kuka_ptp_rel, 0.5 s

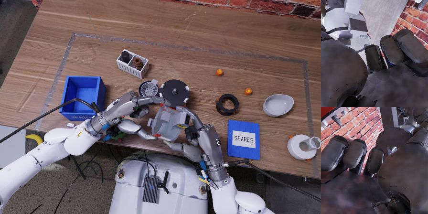R joints -48 -57 -69 -105 -19 28 -63, 367 -5 193, 26 96 -9, -92 22 -32, 87, tips -62 -116 233, -65 -218 232, -20 -138 138, 3 -141 131, 16 -149 122. L joints 50 46 43 -82 16 -61 30, 371 29 210, -15 -96 -24, 92 -22 33, 87, tips -82 123 214, -85 225 213, -36 150 119, -14 155 117, 2 161 108. Camera 187 0 810, 36 6 -93, 17 -99 0

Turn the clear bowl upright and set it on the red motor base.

R: PTP_REL {A1 0.05, A2 -0.09, A3 0.00, A4 -0.26, A5 0.17, A6 -0.13, A7 0.08}
R: GRIP(95.0)
R: SET_thumb({thumb_x -1.2, thumb_y 3.2, thumb_z -0.6})
R: SET_index({index_x -0.6, index_y -1.2, index_z -0.3})
L: PTP_REL {A1 0.04, A2 -0.01, A3 0.15, A4 -0.17, A5 0.18, A6 0.14, A7 0.24}
L: GRIP(43.3)
